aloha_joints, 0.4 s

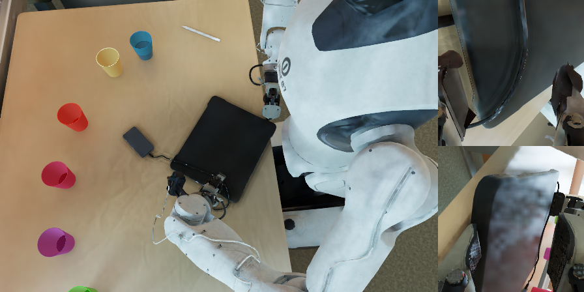R joints -76 -14 0 -113 -169 26 3, 76 -107 43, 16 90 -41, 7 40 91, 53. L joints 40 -48 -16 -88 -6 -5 -68, 275 108 39, -36 -51 -78, -44 -65 62, 62. Camera 291 335 993, -3 -35 -94, -100 10 0
[0.704, -0.838, -0.288, -1.529, -0.097, -0.094, -1.186, 0.52, -1.320, -0.252, 0.005, -1.977, -2.945, 0.453, 0.045, 0.44]

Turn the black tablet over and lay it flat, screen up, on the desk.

[0.703, -0.844, -0.283, -1.522, -0.096, -0.111, -1.187, 0.48, -1.330, -0.264, 0.001, -1.951, -2.959, 0.473, 0.060, 0.42]
